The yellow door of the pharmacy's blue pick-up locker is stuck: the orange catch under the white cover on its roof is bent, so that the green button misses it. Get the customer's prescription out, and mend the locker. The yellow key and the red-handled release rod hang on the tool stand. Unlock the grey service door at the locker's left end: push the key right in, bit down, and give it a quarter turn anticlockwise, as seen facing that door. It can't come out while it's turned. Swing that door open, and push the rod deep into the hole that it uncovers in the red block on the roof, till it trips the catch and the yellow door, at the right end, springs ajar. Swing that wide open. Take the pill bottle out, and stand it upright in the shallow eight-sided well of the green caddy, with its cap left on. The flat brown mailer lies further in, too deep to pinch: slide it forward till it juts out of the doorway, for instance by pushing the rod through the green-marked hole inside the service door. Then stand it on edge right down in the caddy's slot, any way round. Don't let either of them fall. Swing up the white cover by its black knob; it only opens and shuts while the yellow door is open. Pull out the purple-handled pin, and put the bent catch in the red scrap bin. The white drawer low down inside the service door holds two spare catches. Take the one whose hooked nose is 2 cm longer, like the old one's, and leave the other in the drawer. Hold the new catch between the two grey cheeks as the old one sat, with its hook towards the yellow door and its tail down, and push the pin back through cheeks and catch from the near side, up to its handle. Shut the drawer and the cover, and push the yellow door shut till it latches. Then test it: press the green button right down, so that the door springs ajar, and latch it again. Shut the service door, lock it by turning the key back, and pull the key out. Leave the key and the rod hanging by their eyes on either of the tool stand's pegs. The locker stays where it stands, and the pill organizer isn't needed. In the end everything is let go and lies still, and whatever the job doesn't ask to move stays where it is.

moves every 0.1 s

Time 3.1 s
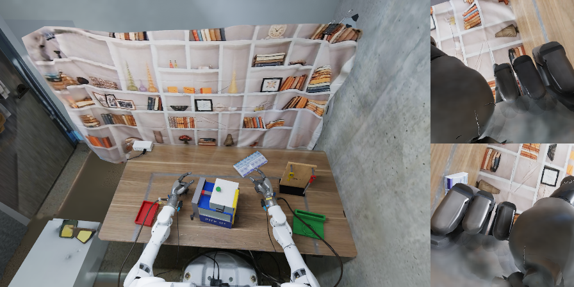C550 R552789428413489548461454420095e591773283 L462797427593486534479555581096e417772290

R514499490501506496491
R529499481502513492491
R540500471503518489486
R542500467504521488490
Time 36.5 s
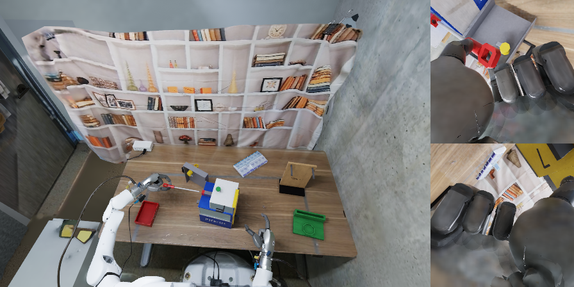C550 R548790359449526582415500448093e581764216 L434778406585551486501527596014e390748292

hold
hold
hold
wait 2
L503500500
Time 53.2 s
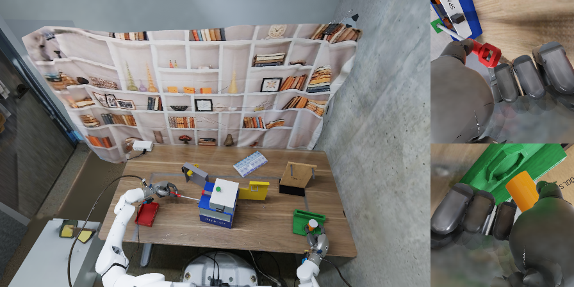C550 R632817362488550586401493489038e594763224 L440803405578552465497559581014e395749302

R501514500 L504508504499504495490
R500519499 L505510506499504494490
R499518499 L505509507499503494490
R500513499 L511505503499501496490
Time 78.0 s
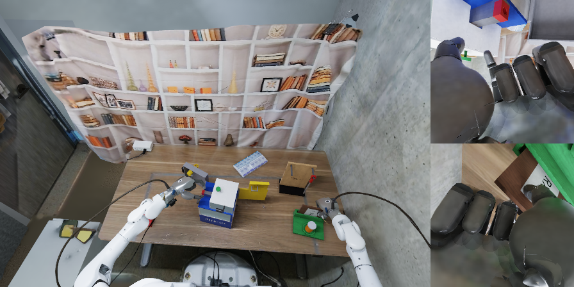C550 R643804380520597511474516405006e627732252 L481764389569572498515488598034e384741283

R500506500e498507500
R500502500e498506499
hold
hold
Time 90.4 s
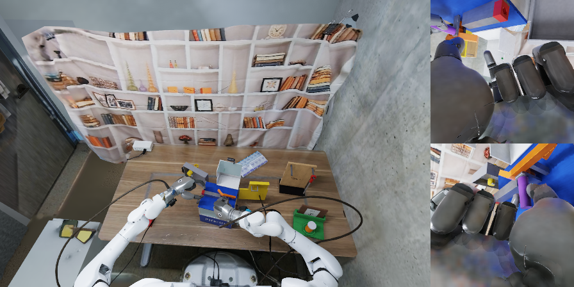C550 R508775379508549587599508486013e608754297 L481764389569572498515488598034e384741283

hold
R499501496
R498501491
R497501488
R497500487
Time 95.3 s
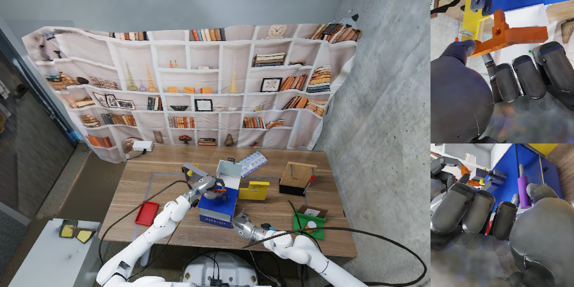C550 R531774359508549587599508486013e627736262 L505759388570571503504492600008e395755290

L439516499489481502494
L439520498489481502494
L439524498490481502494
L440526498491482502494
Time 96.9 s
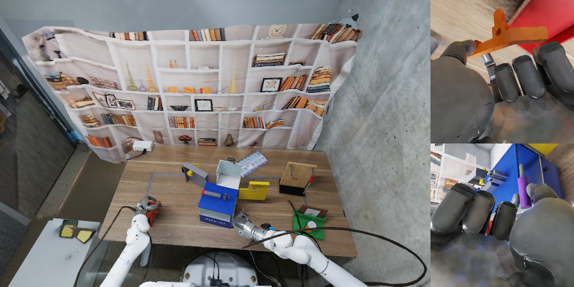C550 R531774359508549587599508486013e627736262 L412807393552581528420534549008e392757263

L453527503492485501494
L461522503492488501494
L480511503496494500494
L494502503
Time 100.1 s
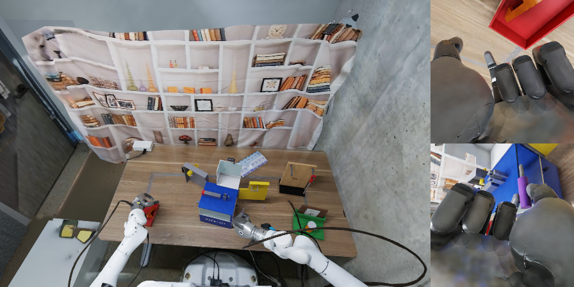C550 R531774359508549587599508486013e627736262 L411805397548585522422530555038e388752269

L562500500510533507500
L563506499510533507500
L562509500511532507496
L561510501512532507500
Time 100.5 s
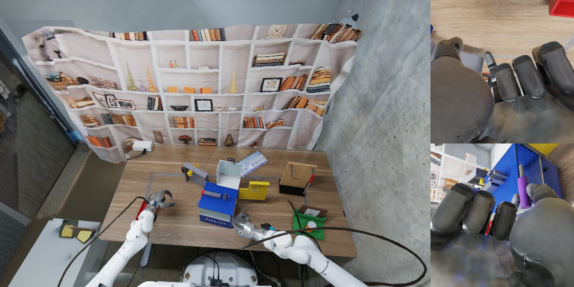C550 R531774359508549587599508486013e627736262 L437806397548587514455511589037e385748269

L562509503513532507500
L562507506513532506500
L559507507511531506500
L555506510511530505500
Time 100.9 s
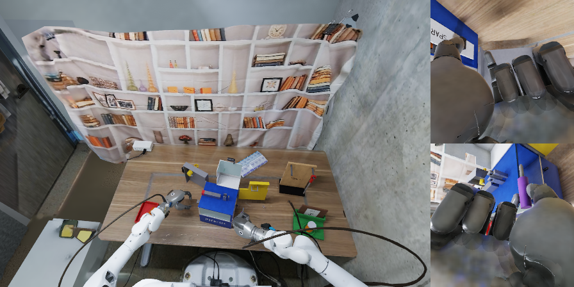C550 R531774359508549587599508486013e627736262 L461810396545589508500492600036e389751280

L544508510508523503500
L533510511505516502500
L522515509503507501500
L516518507
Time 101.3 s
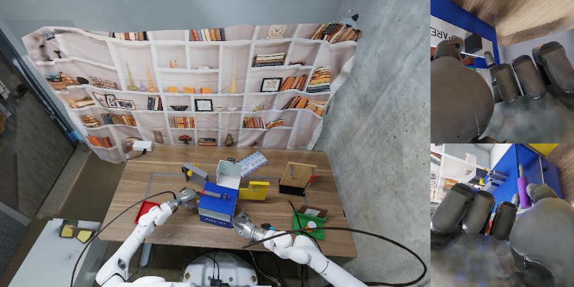C550 R531774359508549587599508486013e627736262 L473816398543590505519485597036e395755291

L509513502500500499465
L504504501500500499465
L500500500500500500494
L500500500500500500494
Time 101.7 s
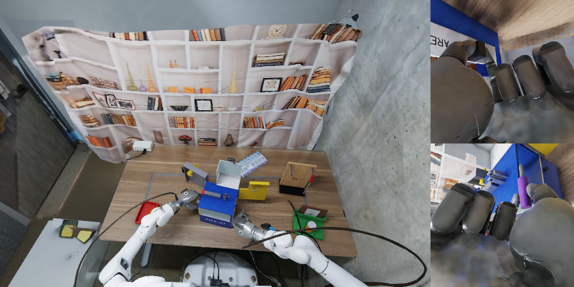C550 R531774359508549587599508486013e627736262 L474819398544590505519486597009e397757292

L500500500500500500494
hold
L490499503
L480498506
L465498509
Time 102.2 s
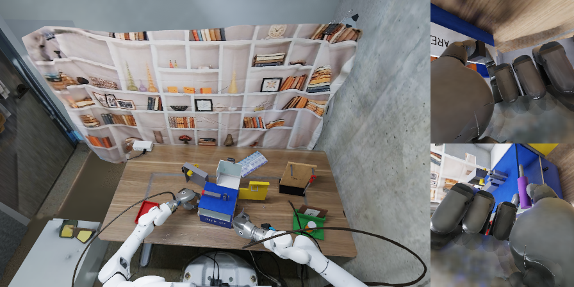C550 R531774359508549587599508486013e627736262 L471819399544590504519486597009e396756292

L458498511
L453498512
L454498512
L459498511
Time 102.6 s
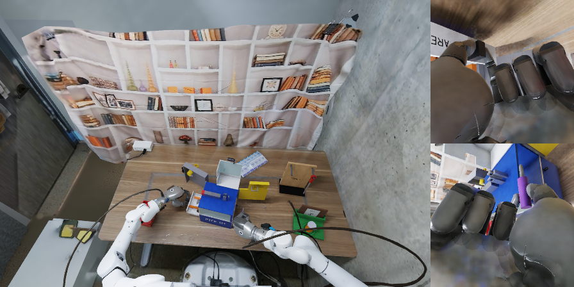C550 R531774359508549587599508486013e627736262 L454819404544590504519486597009e395753297

L465498510
L476498507
L484498505
L493498503500501499524
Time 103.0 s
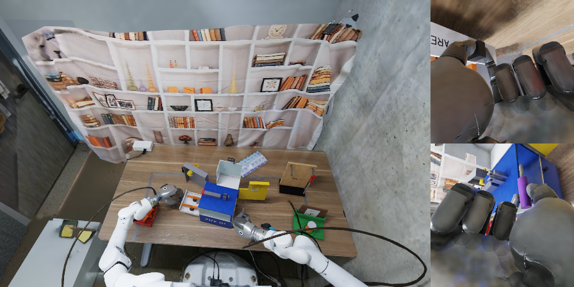C550 R531774359508549587599508486013e627736262 L443819406544590504519486597011e397750302

L498498502500501499524
L498498502501500500516
L501499502
hold
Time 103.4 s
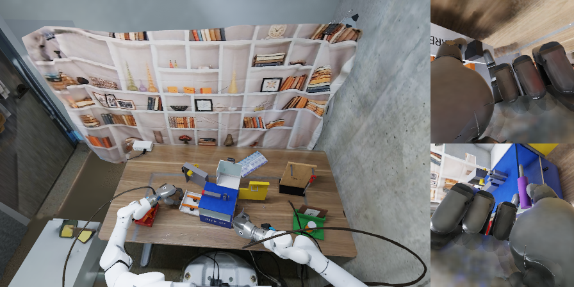C550 R531774359508549587599508486013e627736263 L442818407544590504519486597028e397750304

hold
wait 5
R483501507494496502490 L497486501
R465502514488492503490 L494471501
R457501522493496499490e475527577 L501465495501499501500
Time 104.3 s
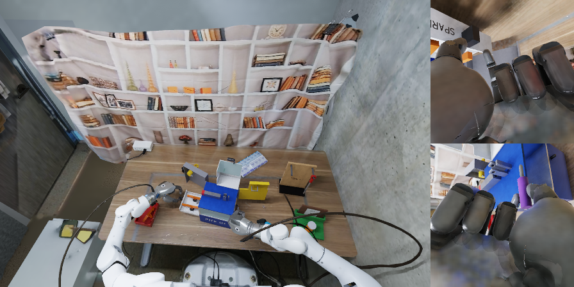C550 R524775362504557582599509489013e625735275 L442811408544589505518485597028e394748301

R444500522498500497490e453554579 L512469488501499503500
R440497519507503498490e448555561 L530482473500501503500
R449497515514505498490 L541490466500502502500
R473502503508503499490 L546501464500503501500
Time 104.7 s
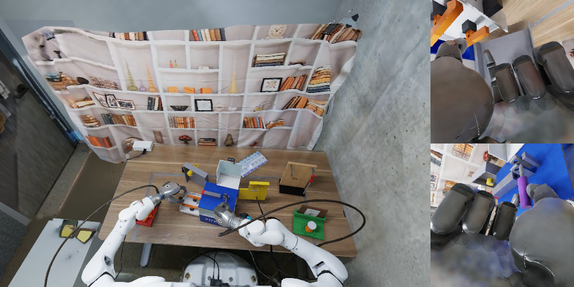C550 R509774372513548587598507482013e611752294 L450803401542591507518484597028e387744290

R487504493 L545506467
R498500498 L538509472499501502500
L532509476
L519505485
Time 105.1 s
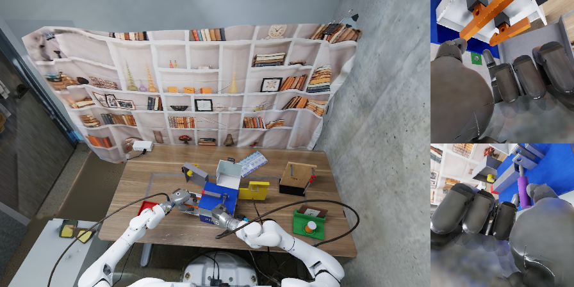C550 R506775371512547587598507483013e609754295 L465805391540592507519484597028e385744284

L507502493
hold
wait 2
R501500502 L503510500499499499500
R501500504499500501490 L507519501498499497500
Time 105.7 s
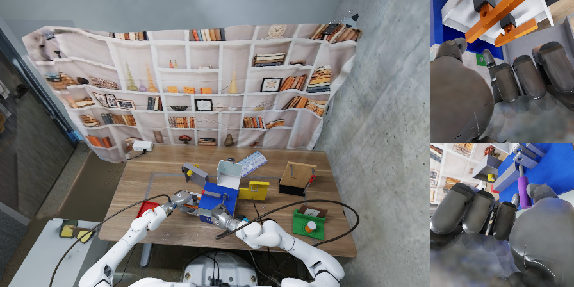C550 R505775370511547587598507483013e609754295 L467806389540591506519485597028e386745283

R502500506 L508523501498500497500
R504499508498500500490 L508518502
R503500508 L505509502500500499471
R504499510 L502502501500500499471
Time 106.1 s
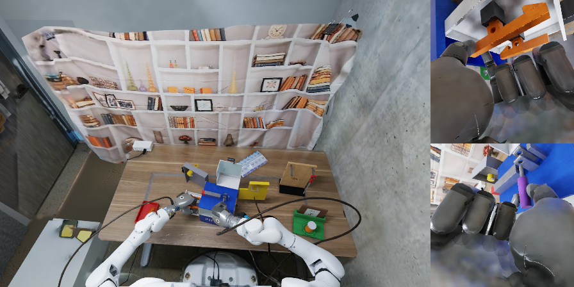C550 R506775373510550586598508484013e609753296 L470814389543590505519486597007e389750284

R503500509 L500500501500500500495
R503500509 L500500501500500500495
R504500511 L500499501500500500495
R504499512
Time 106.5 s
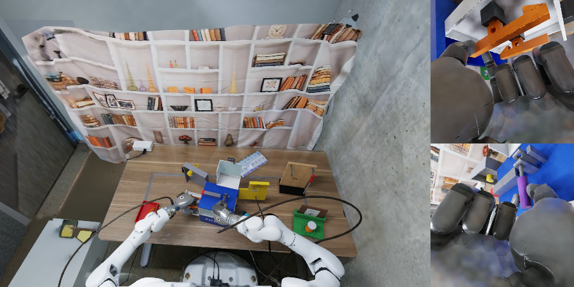C550 R506775374509550586599507485013e609753297 L470814389543590504519486597007e389750284

R505498516
R506497518
R504498510
R502498505
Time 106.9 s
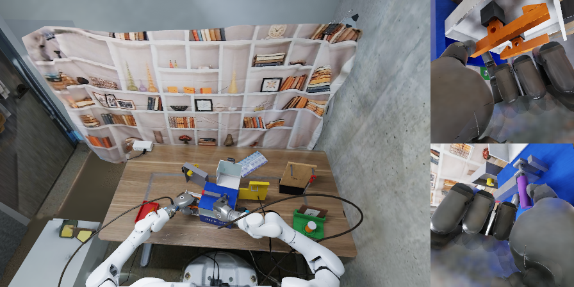C550 R507775378510550586598508484013e609752298 L470814389543590504519486597007e389750285

R502498504
R502499504
R502498504
R502498503
R502498503
R502499503
R502499503
R502499502
R501499502
R501499502
R501499502
R501499502
R501499501
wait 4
R501499502 L499495500
R501499502 L498490500
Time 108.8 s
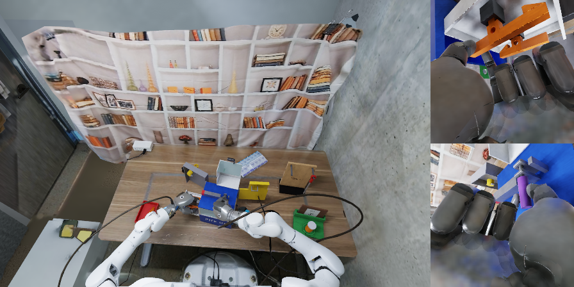C550 R507775379510550586598508484013e609752298 L470813390543590504519486597007e389749285

R501499502500501500527 L496483500
R501499502500501500527 L495480500
R499501499500499500518 L488472502
R493508490498497500500 L483467501
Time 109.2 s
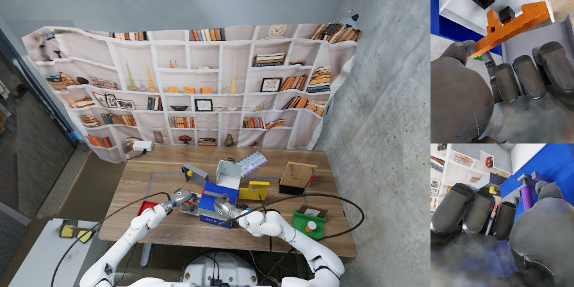C550 R510773382513547587598508481035e609752299 L468804391544590505518486597007e386745284

R493509489497497500500 L487479501
R495506491497498500500 L496495498
R497503495 L502505494
R498501498 L502504495
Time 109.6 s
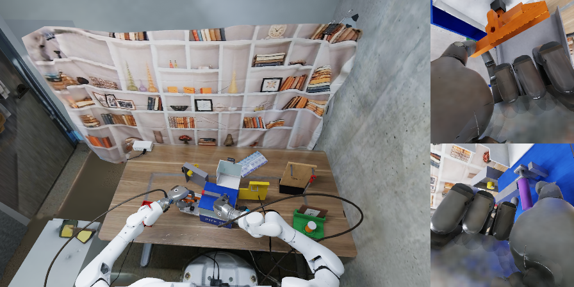C550 R508775380512549586598507482035e609752298 L464798392543590506518485597007e384741284

L501504496
L501504496
L501503497
L500502498
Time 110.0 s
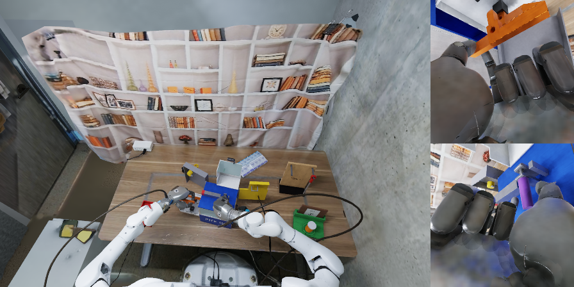C550 R508775380511549586598507483035e609752299 L464798391543590505519486597007e384742284

hold
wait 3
R504494486 L497489498508507503495
R507487472 L493479496516515506495
R507480469494499503500 L490471496520519509495
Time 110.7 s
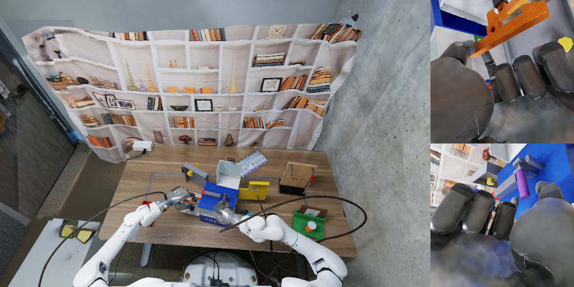C550 R509772371510553584598508484035e611750297 L464795388539591512535474590007e383739285

R505477474488498506500 L491467496523520511495
R504460485482501510500 L498466492524522512495e498492503
R502448490476504512500 L503468489524522512495e499496501
R500438498476506514495 L511470488525521512495
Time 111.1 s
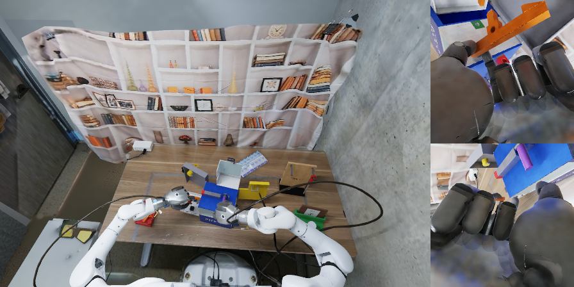C550 R508760361500574567597516481036e614742301 L463785384530591530563457565007e382735286

R498437499476506514495 L517473484525522513495
R498447500479505513500 L524477480524523513495
R498457502482504512500 L527479480524522513495e502506500
R499477502490502506500 L533480480525522513495e504511501
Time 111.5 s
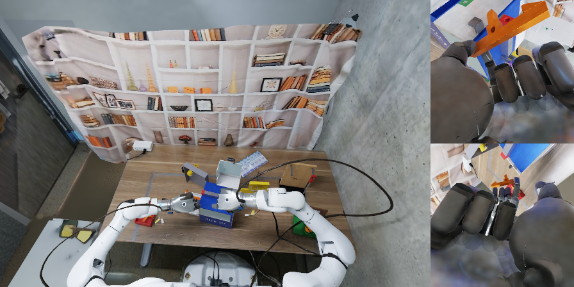C550 R506739358486591540591528469033e615733308 L469778377526581552587457525007e381733286

R501492505 L538480479525522512495
L542482478524523514495
L544482479524523514495
L545480479524522515495e508506523
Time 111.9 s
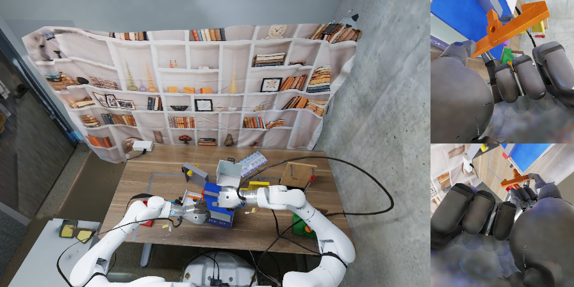C550 R506737359485591539590528468033e615732309 L485773367531564571595478479007e382734291

L546479479523522515495e512508531
L543477482519519513495
L537477485516517512495
L522483493510510507495
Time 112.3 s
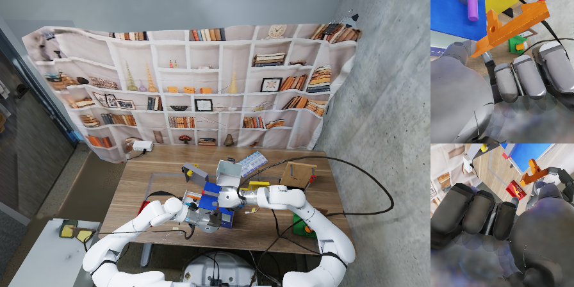C550 R506737359485591538590528468033e615732309 L499767360538552577589503454007e388736302

L510489498504504501495
L502496501
L501498501
L501498501
L501498501
hold
R499508503497499501500
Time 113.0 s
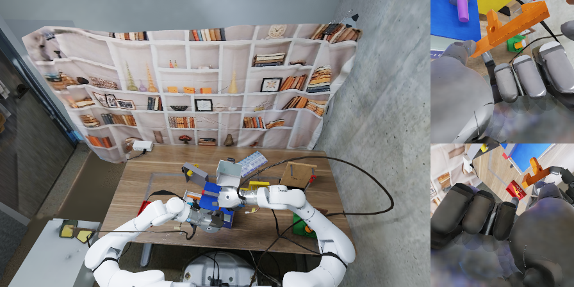C550 R506737359485591538590528468033e615732309 L500766360540550577588504452007e388735305

R497516506495498502500
R497520506495498501500
R497518505497499501500
R497515505
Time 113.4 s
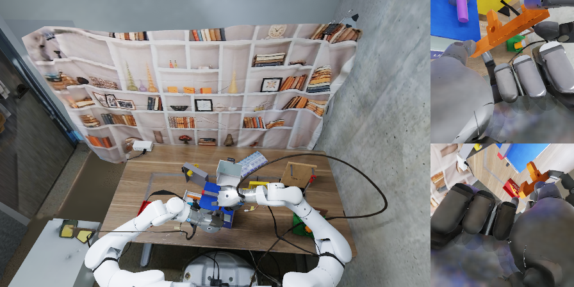C550 R505744361482593534590529468033e613735310 L500765360540550577588504452007e388735305

R498515504
R499509502499500500468
R500504500499500499468
hold
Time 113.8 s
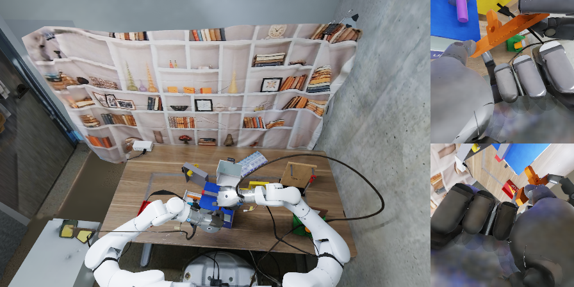C550 R504746362482593533590528468008e612737309 L501765360540550577588504452007e389735305

R500501500500500500495
R500501500500500500495
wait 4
L500500500500500500525
L500500500500500500525
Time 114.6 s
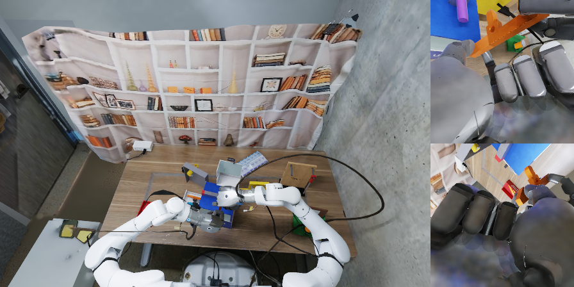C550 R504747362482593533590528468008e612737309 L501765360540550577588504452018e389735305

L500500500500500500516
hold
hold
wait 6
R507496512
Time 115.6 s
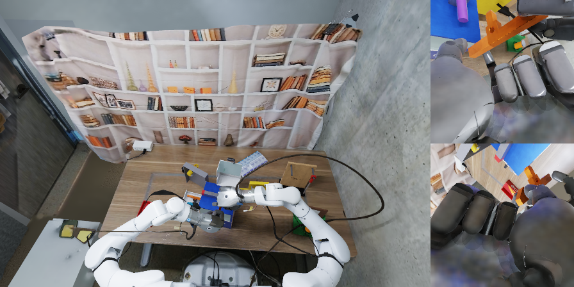C550 R504747362483593533591528468008e612737309 L501765360540550577588504452027e389735305

R514493525500501501495
R516494529495509507495
R514497525490515512495
R514503521486521516495 L503507513499497497506
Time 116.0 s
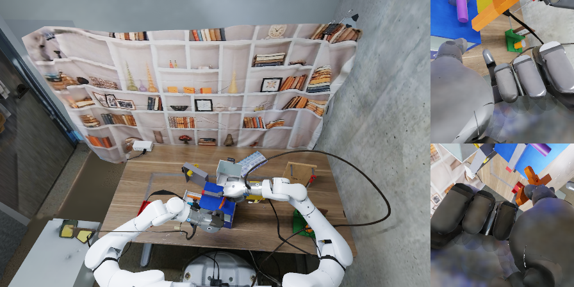C550 R510744373475593528581536453008e614738305 L501765361540550577588503453028e389736305

R513506518485524519495 L507514527497494493506e505509501
R511510512485524521495 L507519530496492492507e507512501
R508512509486524523495 L506519527496493493505
R507514507485524524495 L504513514497496496500
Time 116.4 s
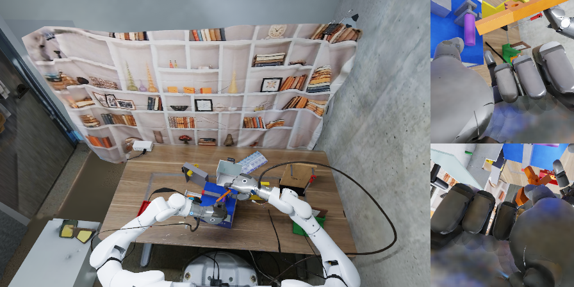C550 R514746380454586523545545423008e617747287 L504770372537549579592493461035e391740305

R507516505485523524495 L502507503
R505516504484522525495 L501503499
R505516504484521526495 L500502499
R505517504484520526495 L499502499
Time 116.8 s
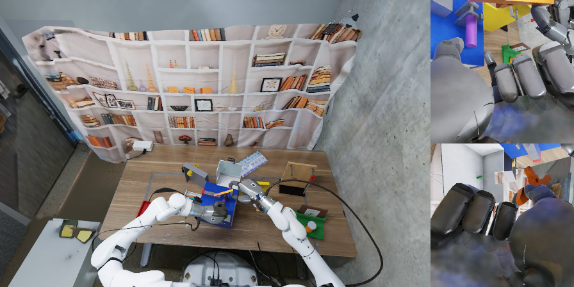C550 R517751383433569526502537407008e611761269 L504771372537549579592492462035e392741305

R505518504484519526495 L499502499
R504517503485518524495 L500502499
R502518502486516522495
R501516501488514519495
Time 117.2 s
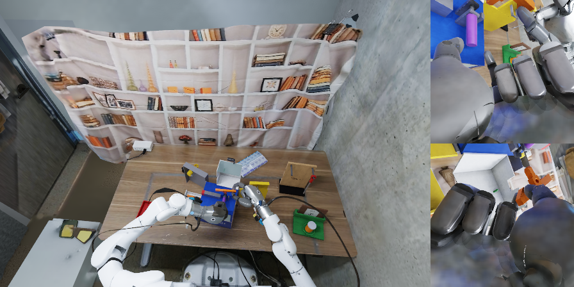C550 R520758386421550535468515406008e598771257 L504771372537549579592492462035e392741305

R501516501490513517495
R499509499495507509495
R497505497498501503495e499500497
R498499499
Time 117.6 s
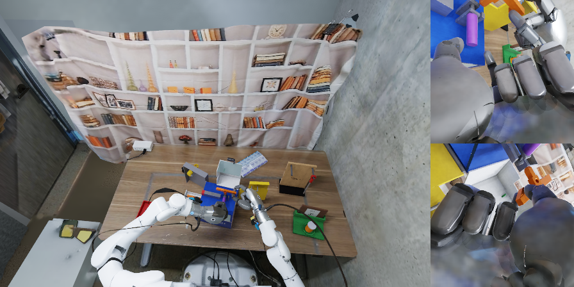C550 R520761386419543539459505409008e592775252 L504771372537549579592492462035e392741305

hold
hold
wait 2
L503505508
L506511516
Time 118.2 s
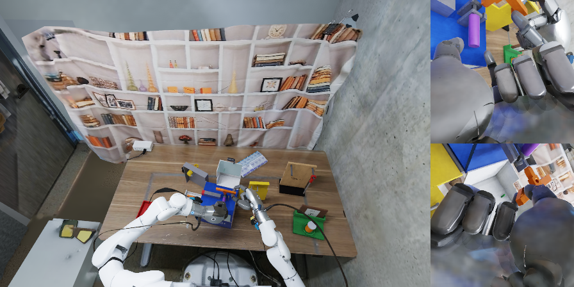C550 R520761386418543539459505409008e592774252 L504773373537550579592492462035e392741306

L508510518
L508508516
L505503510501501499463
L502499504501501500463
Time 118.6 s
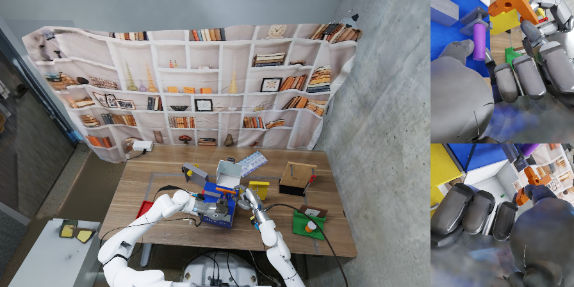C550 R520761386418543539459505409008e592774252 L507777378537550578592492462012e396744309

L501498502500500500491
L501497501500500500491
L501497501501500500491
L501497501
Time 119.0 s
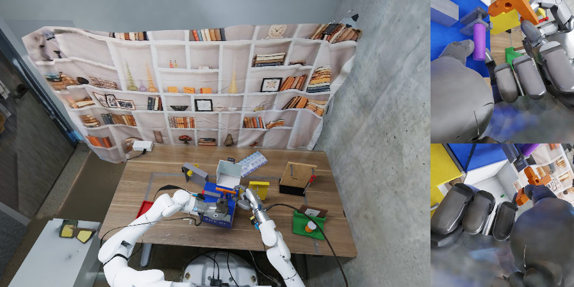C550 R520761386418543539459505409008e592774252 L507777378537550578592492462012e396743309

L501498501
L501498501
L501498501
L501498501
L501498501
L501498501
L500498501
L500498501
L501498501
L501498501
L500498501
L500498501
L499498496
L498498490
L497499485
L497500484
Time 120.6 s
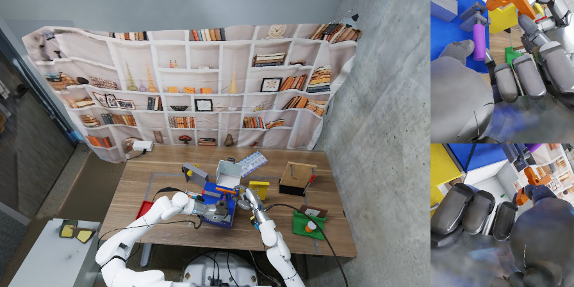C550 R520761386418543539459505409008e592774252 L506776376537549579592493462012e394743307

L497501483
L497501482
L498502487
L498504494
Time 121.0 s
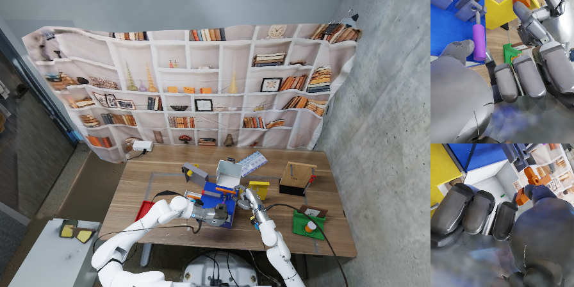C550 R520761386418543539459505409008e592774252 L506775371538548579592492461012e392742304

L497505498
L498505498
L497505498
L497505498
L498504498
L499502499
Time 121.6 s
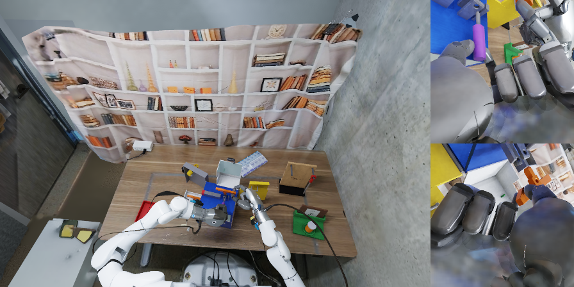C550 R520761386418543539459505409008e592774252 L505776371537549579592492461012e392742304

hold
hold
hold
R501503501498499499495 L500501500501499499491
R501507501495498498495 L500501500503499498491
